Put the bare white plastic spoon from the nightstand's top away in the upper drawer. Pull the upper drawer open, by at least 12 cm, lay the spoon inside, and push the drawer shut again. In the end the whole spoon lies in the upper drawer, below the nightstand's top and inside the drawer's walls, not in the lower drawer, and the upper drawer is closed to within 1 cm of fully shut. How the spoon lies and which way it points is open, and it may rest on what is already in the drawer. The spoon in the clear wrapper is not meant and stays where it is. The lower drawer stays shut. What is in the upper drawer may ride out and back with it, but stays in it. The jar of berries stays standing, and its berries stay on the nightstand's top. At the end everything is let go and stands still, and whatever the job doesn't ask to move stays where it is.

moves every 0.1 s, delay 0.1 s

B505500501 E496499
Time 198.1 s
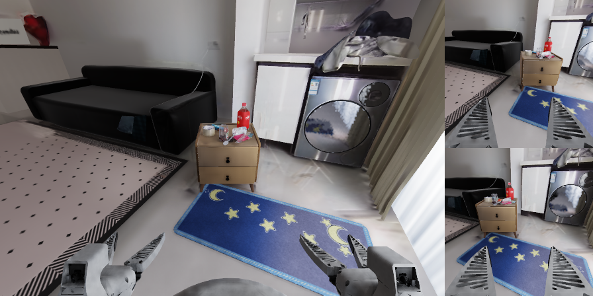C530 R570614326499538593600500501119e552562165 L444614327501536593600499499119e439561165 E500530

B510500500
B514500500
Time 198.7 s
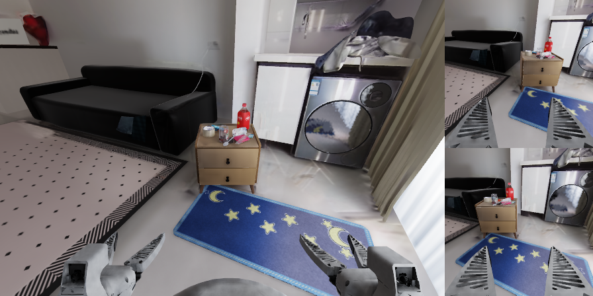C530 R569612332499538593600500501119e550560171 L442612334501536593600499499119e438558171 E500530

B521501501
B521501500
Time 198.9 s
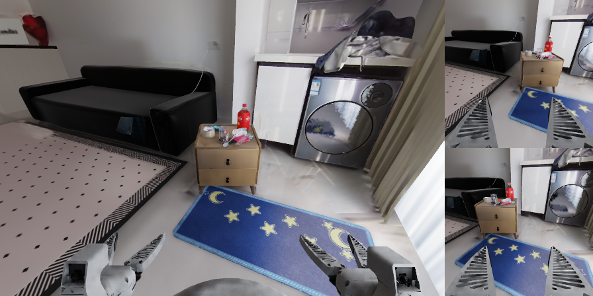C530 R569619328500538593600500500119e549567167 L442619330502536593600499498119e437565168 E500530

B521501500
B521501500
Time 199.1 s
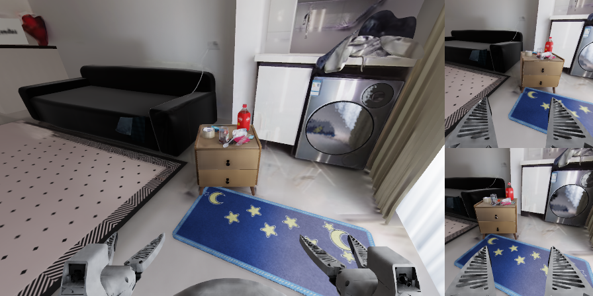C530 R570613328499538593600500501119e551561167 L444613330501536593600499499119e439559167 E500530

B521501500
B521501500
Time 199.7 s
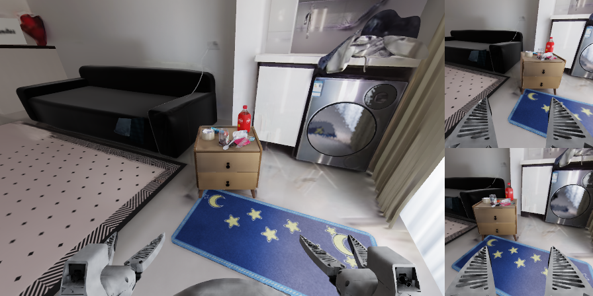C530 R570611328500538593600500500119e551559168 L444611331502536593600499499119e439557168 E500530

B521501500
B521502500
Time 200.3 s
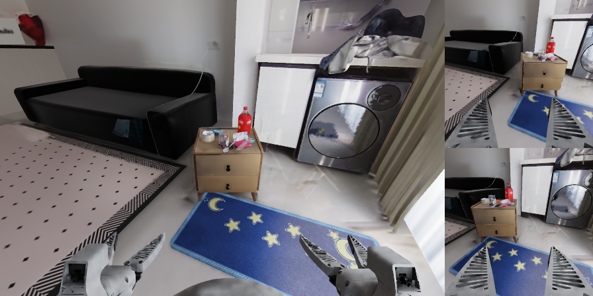C529 R573610324500538593600500500119e553558164 L446610327502536593600499498119e441556164 E500530

B521501500
B521501500
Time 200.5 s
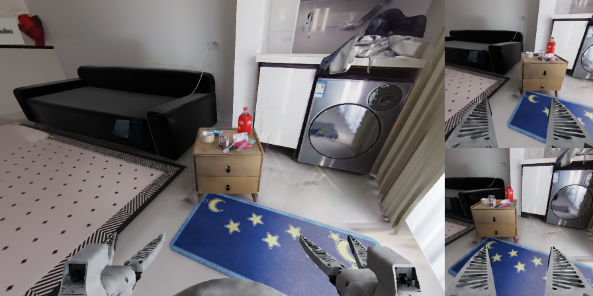C530 R569614327499538593600500501119e550562167 L443614329501536593600499499119e438560166 E500530

B522501500
B522501500
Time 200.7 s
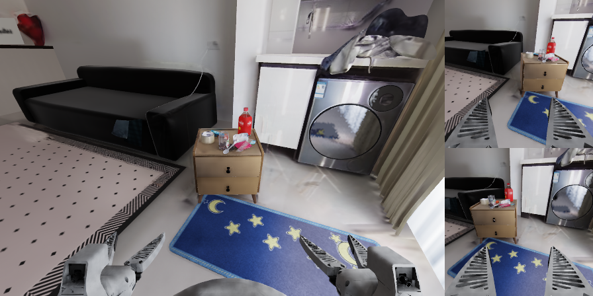C531 R570616328498538593600500502119e552564167 L443616329500536593600499500119e440562166 E500530

B522502501
B521502500
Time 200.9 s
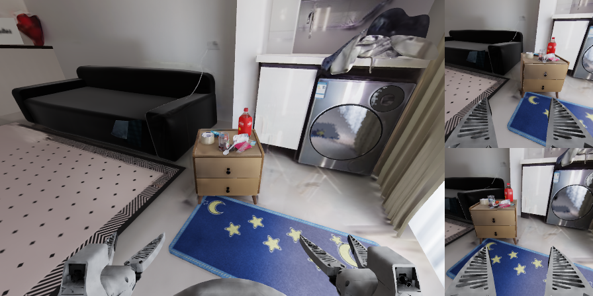C530 R570614326499538593600500501119e551562166 L443614328501536593600499499119e438560166 E500530

B521502500
B521502500
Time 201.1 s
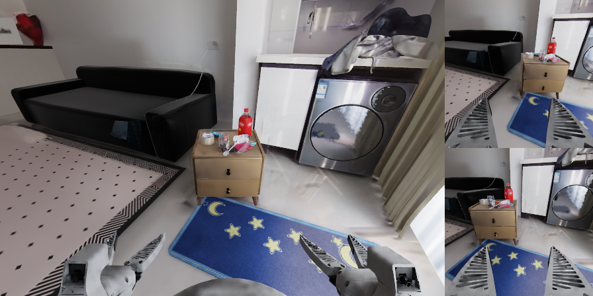C529 R569613327499538593600500501119e551560166 L443612328501536593600499499119e439559166 E500530

B521501500
B521501501
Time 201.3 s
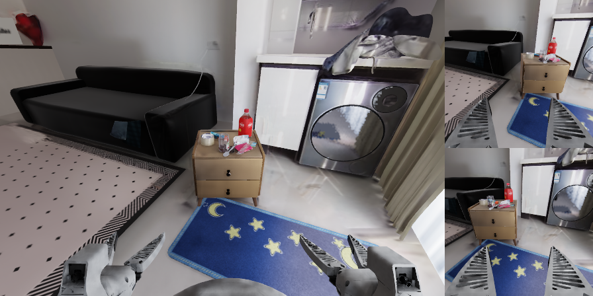C530 R568613327499538593600500501119e549561166 L441613329501536593600499499119e436559166 E500530

B521501501
B521501500
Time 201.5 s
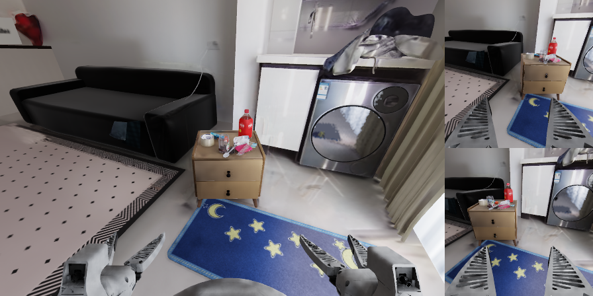C530 R568613326500538593600500500119e548561166 L442613330502536593600499498119e436560167 E500530

B521501500
B521502500
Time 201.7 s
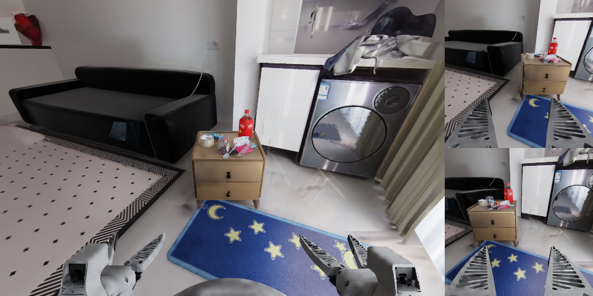C530 R569615326499538593600500501119e550563166 L443615328501536593600499499119e438561166 E500530

B521502500
B521502500
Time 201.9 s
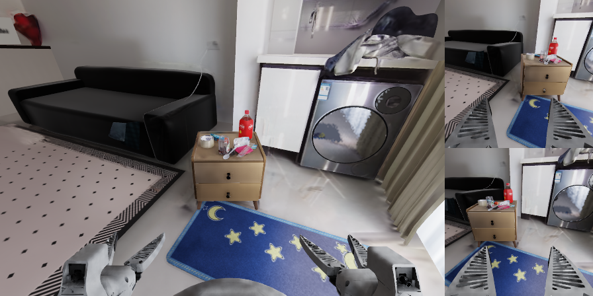C530 R566616330500538593600500500119e547564170 L440616333502536593600499498119e434562170 E500530

B522502500
B522501500
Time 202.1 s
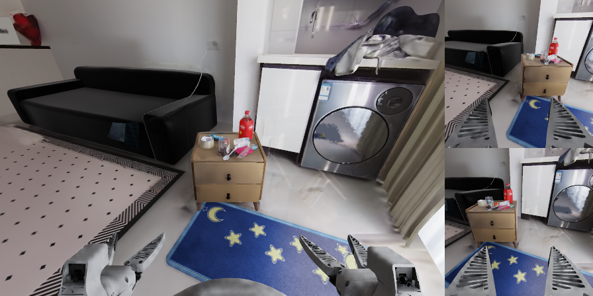C530 R565613326500538593600500500119e545560166 L439613329502536593600499498119e433559167 E500530

B522501501
B521501500
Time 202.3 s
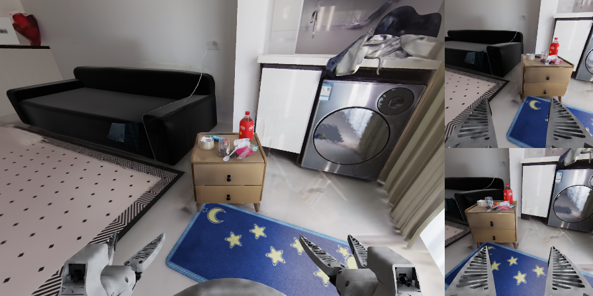C530 R569614327500538593600500500119e550562166 L443614329502536593600499498119e437560166 E500530

B521501500
B521501500
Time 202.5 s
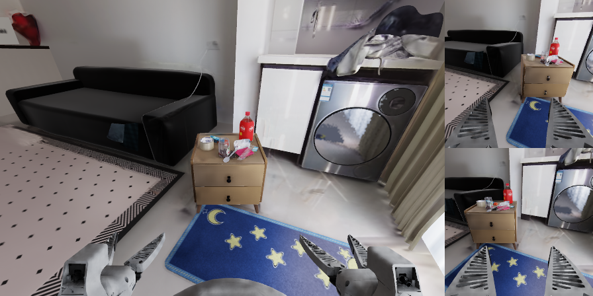C530 R567615327500538593600500500119e548563167 L441615330502536593600499498119e436561167 E500530

B521502500
B521502501
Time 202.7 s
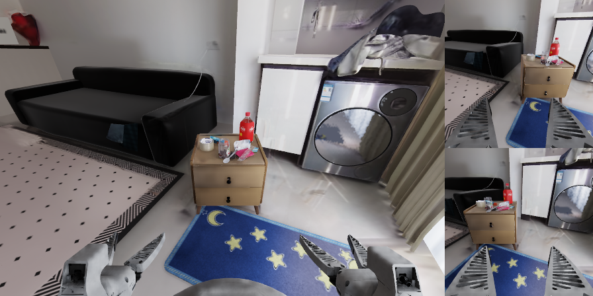C530 R571614329499538593600500501119e552562168 L444614330501536593600499499119e440561168 E500530

B521502500
B521502500
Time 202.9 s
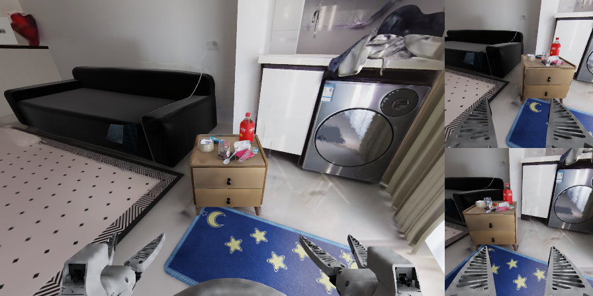C530 R573616326498538593600500503119e557564165 L446616325500536593600499501119e445562163 E500530

B521501500
B521501500
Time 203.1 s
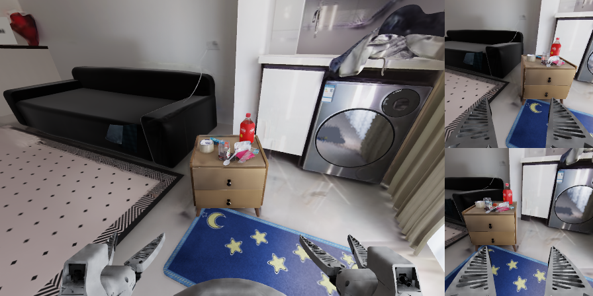C530 R571612327499538593600500501119e553560166 L445612328501536593600499499119e441558166 E500530

B521501500
B522501500
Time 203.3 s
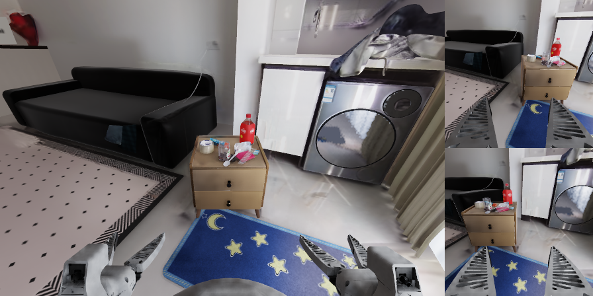C529 R571613328499538593600500501119e552561168 L444613330501536593600499499119e440559167 E500530

B522501500
B522502500
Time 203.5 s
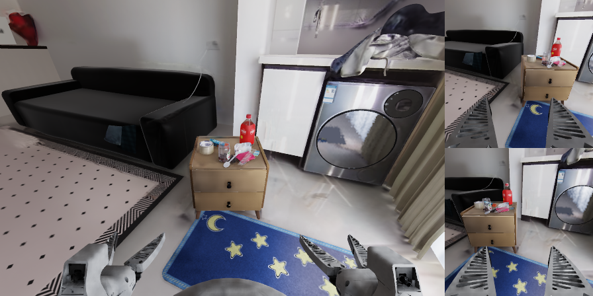C530 R565614324500538593600500501119e546562164 L439614326502536593600499499119e434560164 E500530

B521502501
B521502501
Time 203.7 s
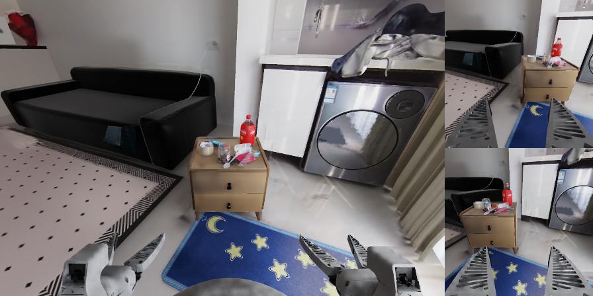C530 R569614328499538593600500501119e551562168 L443614330501536593600499499119e439560167 E500530

B521502500
B521501500
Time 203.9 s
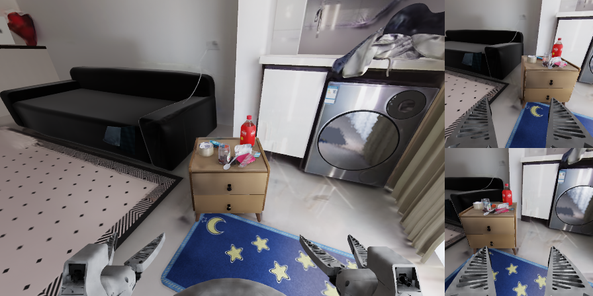C530 R570615329499538593600500501119e552562169 L444615331501536593600499499119e440561168 E500530

B521501500
B521501500
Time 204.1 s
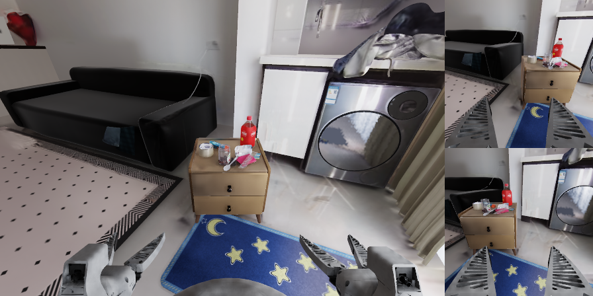C530 R567615327499538593600500501119e549563167 L441615329501536593600499499119e436561167 E500530

B521501500
B521501500
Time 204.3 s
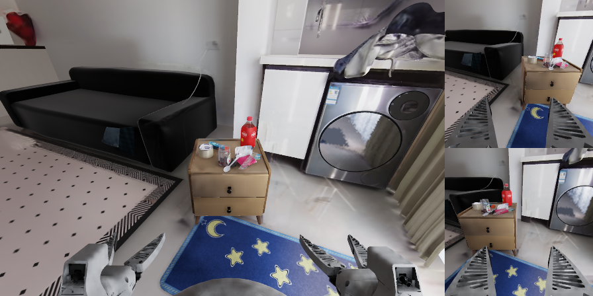C529 R570612330499538593600500501119e551560170 L443612332501536593600499499119e438559170 E500530

B521502500
B521502501
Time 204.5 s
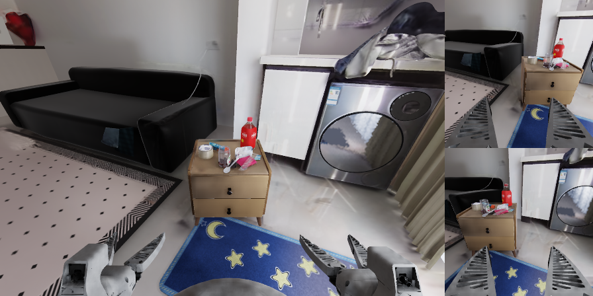C530 R572613325500538593600500500119e551561164 L445613328502536593600499498119e439559165 E500530

B522502500
B522502500
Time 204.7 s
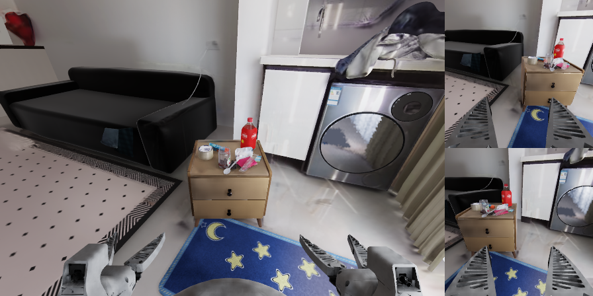C530 R571616327499538593600500501119e553564166 L445616328501536593600499499119e441562166 E500530

B522501500
B521501500
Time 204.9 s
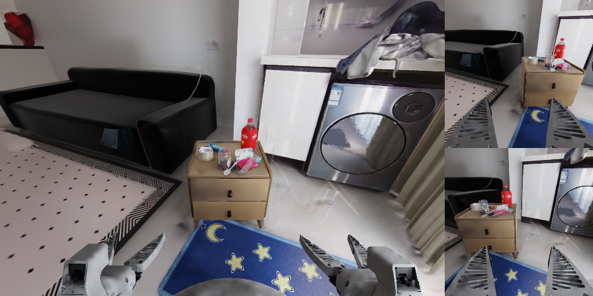C530 R570617328499538593600500501119e551564167 L443617329501536593600499499119e439563167 E500530

B521501500
B521501501
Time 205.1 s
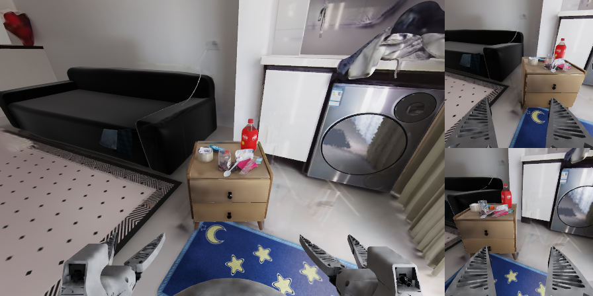C530 R574617329497538593600500503119e559565168 L448617328499536593600499501119e446563165 E500530

B521501501
B521502500
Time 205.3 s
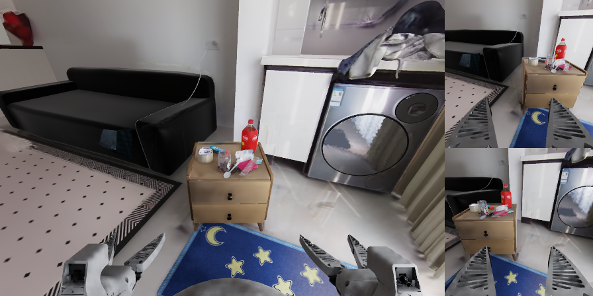C530 R569614327499538593600500501119e550562167 L442614329501536593600499499119e438560166 E500530

B521502500
B521502500
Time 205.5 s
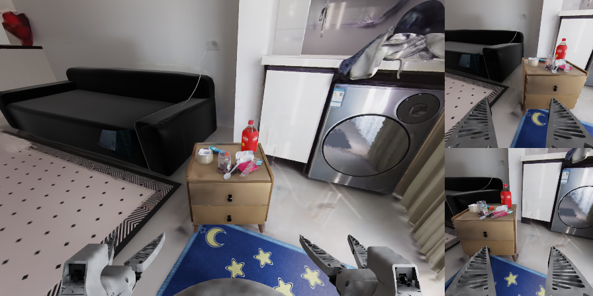C530 R569614327499538593600500501119e550562167 L442614329501536593600499499119e438560166 E500530

B521502500
B521501501
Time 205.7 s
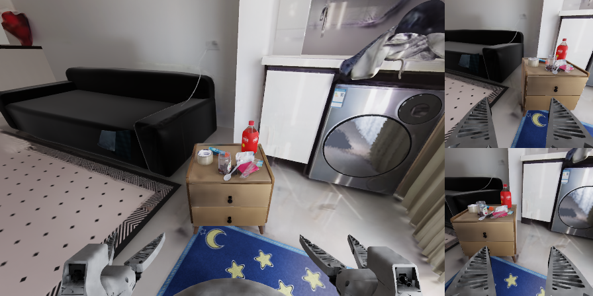C529 R569612328499538593600500501119e550560167 L442612330501536593600499499119e438559167 E500530

B521501500
B517501500
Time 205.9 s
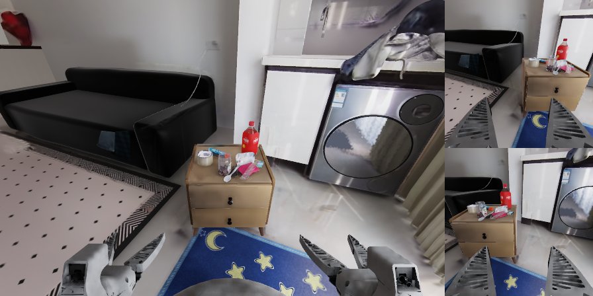C530 R571615327499538593600500501119e552563166 L444615329501536593600499499119e439561166 E500530

B512501501
B507501500
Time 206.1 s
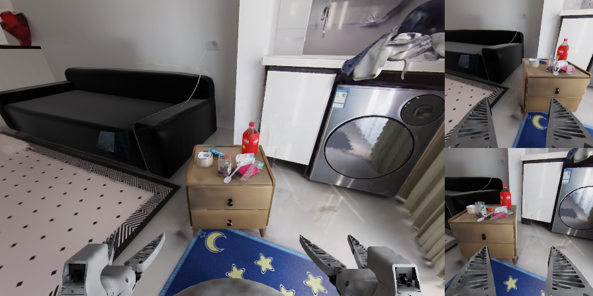C529 R573611324499538593600500501119e555559164 L447611326501536593600499499119e442557163 E500530

hold
hold
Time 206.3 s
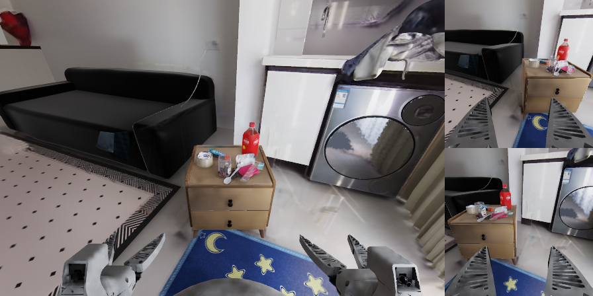C530 R571615327499538593600500502119e553563166 L444615328501536593600499500119e441561165 E500530

hold
hold
R495509511499500500460 L503501511500502501460
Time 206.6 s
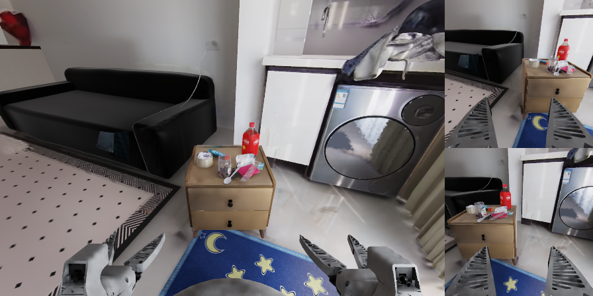C530 R571615327499538593600500502119e553564167 L444615328501536593600499500119e440562166 E500530

R490518521497500500460 L507503522499504502460
R488521526497500500460 L508501528499505502460
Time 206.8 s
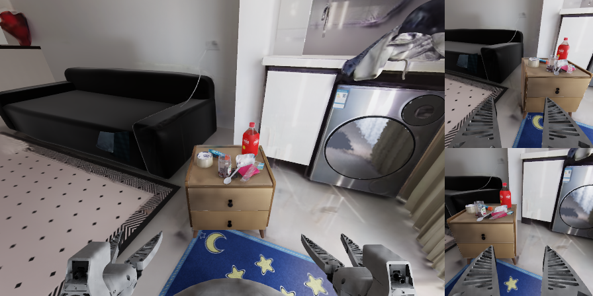C530 R569619330499540592600500501075e554569169 L445617331502538593600500497074e439567168 E500530

R487519527498500500466 L508499529500505502480
R486519528497500499476 L509499530500505502490
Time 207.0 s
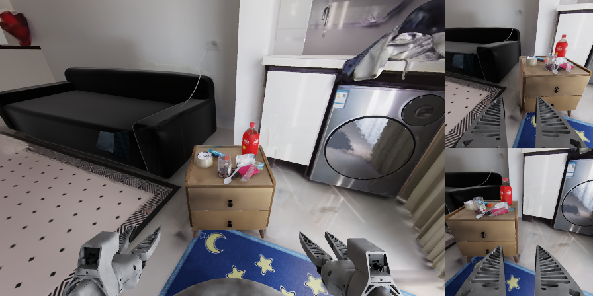C530 R566623336499542591600501501046e554577174 L447617337505539592600502494054e436575174 E500530

R487518527 L509500529500505502500
R486517528498500500500 L508501529500506502500
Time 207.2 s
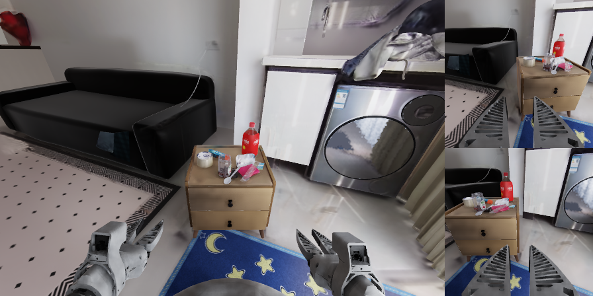C530 R563627341499544590600500501040e554584180 L448617343507539592600503491053e433582180 E500530

R485518528496500500500 L508501529500506502500
R485517528496500499500 L508501528500505502500
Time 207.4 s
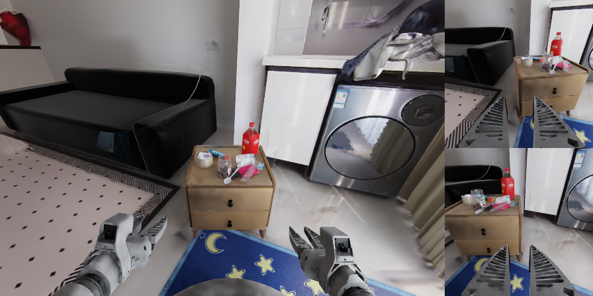C530 R560632346498547588600501501041e553591186 L450618348510540591599505487053e430588187 E500530

R484515528497500499500 L509501528499505502500
R483516528497500500500 L510501529499505502500
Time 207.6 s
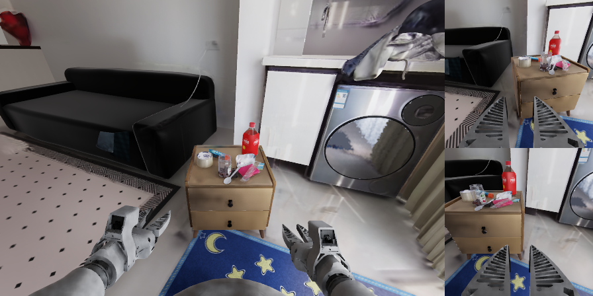C530 R556635351499549587600500502041e552596193 L451619353512541590598506484053e428593194 E500530

R483515527497501500500 L510500529500505501500
R482515527497501500500 L510501529500506501500
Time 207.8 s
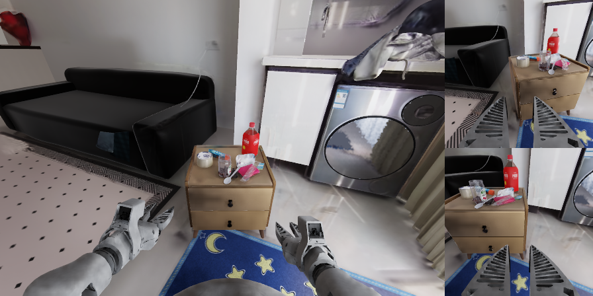C530 R553639356499552586600500501041e550600200 L453619359515542590598507480053e425597202 E500530

R481515527496500500500 L509502529499506502500
R481514526496500500500 L509501528499505502500
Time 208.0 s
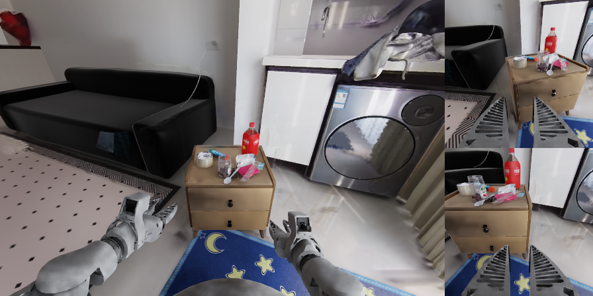C530 R549643361499554584600501501041e548603207 L454620364518543589597508477053e423600209 E500530

R480512527497500499500 L510501528499505502500
R479513527496501499500 L510501528499505502500
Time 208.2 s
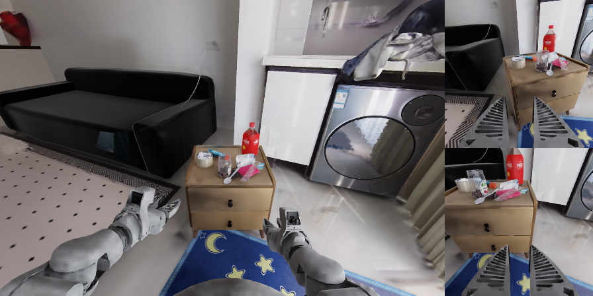C530 R545646366499556583600500501041e545605214 L456621370520544588596509473053e420602217 E500530

R479513526496501500500 L509501528500505502500
R477511526496500500500 L509501528500506502500
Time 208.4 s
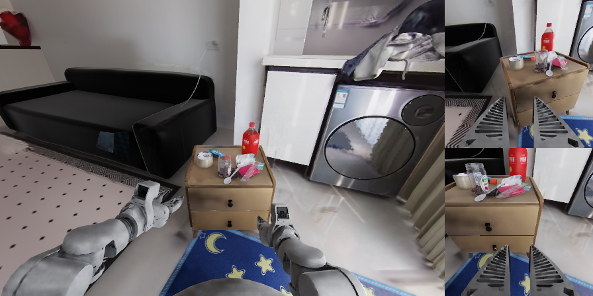C530 R540649371499559581600500501041e542606221 L457622375522545587595511470053e418603225 E500530

R476511526496500500500 L509502528499506502500
R476510526496500500500 L508501528499505502500
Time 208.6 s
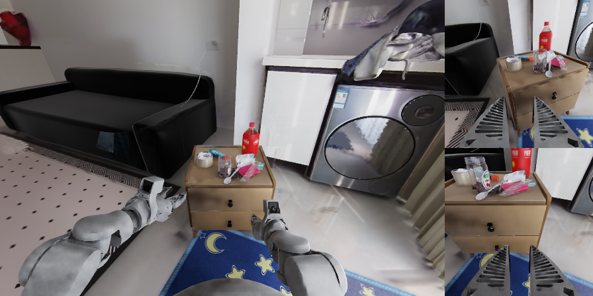C530 R536652376499562579600500501041e539606228 L459623381525546585593512466053e416603232 E500530

R476510525496500500500e490499535 L508501528499505501500
R474509525496500500500e491498536 L509501528499505501500
